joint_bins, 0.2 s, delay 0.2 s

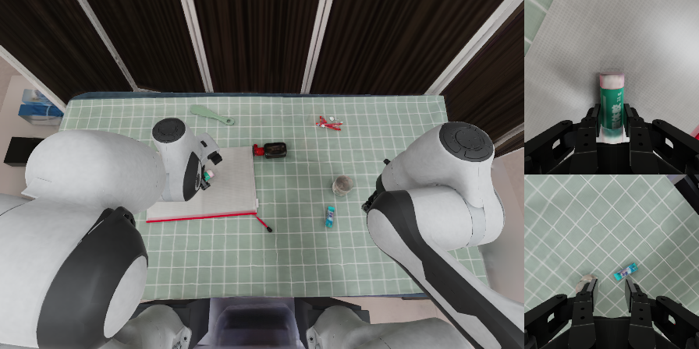R joints 22 -39 -34 -163 -25 126 100, 324 -303 213, 0 0 -100, -70 71 0, 32. L joints -30 17 16 -147 -15 163 7, 437 168 27, 0 0 -100, -78 -63 0, 25. Camera 147 -24 880, 34 -1 -94, 1 -100 1

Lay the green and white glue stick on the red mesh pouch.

128 128 128 128 128 128 128 99 128 128 128 128 128 128 128 146
